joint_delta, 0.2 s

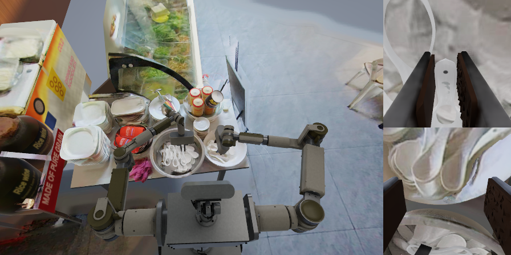R joints -7 68 -101 -104 -82 -17, 471 -117 172, 16 9 -98, -98 -12 -17, 55. L joints 14 87 -49 94 -86 132, 513 103 67, -14 0 -99, 4 -100 -1, 14. Camera -128 43 1385, 52 0 -85, -3 -100 -2

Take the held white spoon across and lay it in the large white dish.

R519515497513506717499 L492504500495495497486
